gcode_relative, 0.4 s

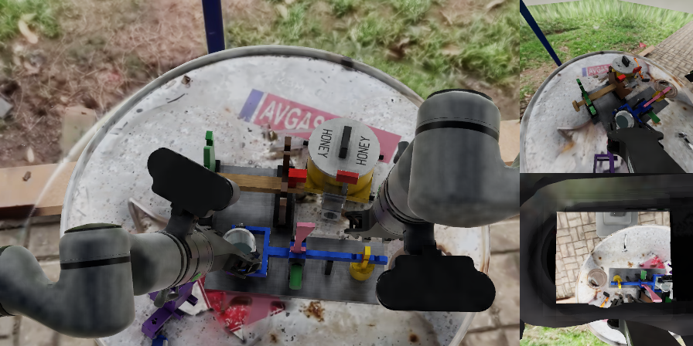R 341 -96 157, 25 0 -97, 1 100 0, 17. L 351 77 76, 45 -29 -85, -54 -84 0, 46. Camera 12 29 846, 51 2 -86, 4 -100 0

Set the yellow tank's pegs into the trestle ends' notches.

T1 G91 G1 X10.9 Y2.7 Z3.7 A-0.4 B-1.3 C-0.9 S26.5
T2 G91 G1 X-4.5 Y2.7 Z8.6 A0.0 B0.0 C0.0 S61.4
